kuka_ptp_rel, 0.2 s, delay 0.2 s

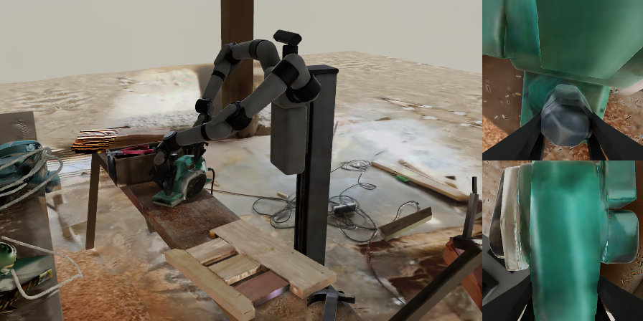R joints -66 72 -98 -110 63 19 -2, 334 -226 125, 33 31 -89, 66 -75 -2, 42. L joints -49 -6 -63 -47 -22 1 -70, 468 -104 69, -19 -20 -96, -79 61 3, 35. Camera 821 1766 871, -32 -88 -34, -94 34 0

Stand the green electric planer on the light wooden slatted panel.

R: PTP_REL {A1 -0.83, A2 0.44, A3 -0.02, A4 -0.57, A5 0.30, A6 0.58, A7 -0.26}
R: GRIP(30.4)
L: PTP_REL {A1 -0.67, A2 0.73, A3 -0.35, A4 -1.35, A5 0.77, A6 0.68, A7 -0.09}
L: GRIP(23.8)
